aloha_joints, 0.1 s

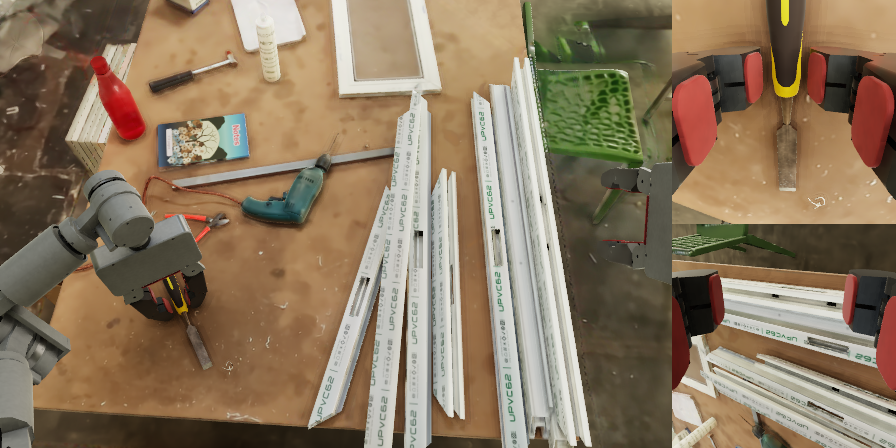R joints 61 66 101 95 135 -31 -67, 572 -451 275, 54 0 -84, -84 -1 -54, 106. L joints -143 -61 145 -93 -61 105 -81, 443 403 15, -4 -2 -100, 47 -88 0, 45. Camera 17 27 1205, 48 3 -88, 6 -100 -1
[-2.498, -1.059, 2.530, -1.622, -1.056, 1.837, -1.413, 0.43, 1.072, 1.149, 1.771, 1.657, 2.360, -0.542, -1.163, 1.00]

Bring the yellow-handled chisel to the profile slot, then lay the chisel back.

[-2.513, -1.059, 2.525, -1.623, -1.068, 1.852, -1.416, 0.66, 1.075, 1.148, 1.764, 1.673, 2.356, -0.524, -1.163, 1.00]
